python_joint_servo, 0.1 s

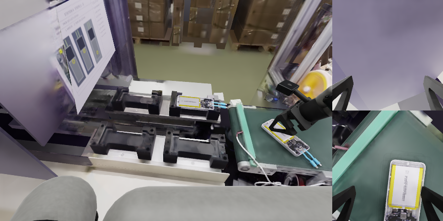R joints -62 90 -75 -117 62 35 -15, 406 -325 260, 35 21 -91, 55 -84 2, 85. L joints 44 17 125 -132 27 -37 -84, 162 463 503, 91 25 -32, -34 3 -94, 89. Torso joints 668. Base. Camera 62 59 676, 69 -1 -72, 0 -100 1
right.servo_j([-1.087, 1.578, -1.308, -2.046, 1.087, 0.611, -0.260])
right.gripper.move(0.085)
left.servo_j([0.772, 0.293, 2.180, -2.297, 0.478, -0.648, -1.462])
left.gripper.move(0.089)
torso.move(0.668)
base.move(0.000, 0.000, 0.000)

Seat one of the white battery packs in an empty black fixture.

right.servo_j([-1.068, 1.590, -1.297, -1.989, 1.110, 0.586, -0.263])
right.gripper.move(0.084)
